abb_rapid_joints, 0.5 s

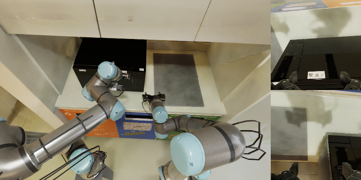R joints 107 -84 144 -203 -100 8, 459 -71 183, 81 7 -59, -9 100 0, 88. L joints 45 -109 119 -127 -69 -34, 479 151 337, 55 -5 -83, 9 100 0, 86. Camera -112 35 1095, 54 1 -84, 5 -100 2
T_ROB_R: MoveAbsJ [107.5,-84.2,144.3,-203.3,-100.2,7.6], vmax, fine, tool0;
T_ROB_R: g_MoveTo 87.5;
T_ROB_L: MoveAbsJ [45.2,-109.4,119.0,-127.0,-69.3,-34.4], vmax, fine, tool0;
T_ROB_L: g_MoveTo 86.1;

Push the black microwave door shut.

T_ROB_R: g_MoveTo 87.6;
T_ROB_L: MoveAbsJ [45.1,-109.6,118.7,-126.4,-69.2,-34.5], vmax, fine, tool0;
T_ROB_L: g_MoveTo 87.5;
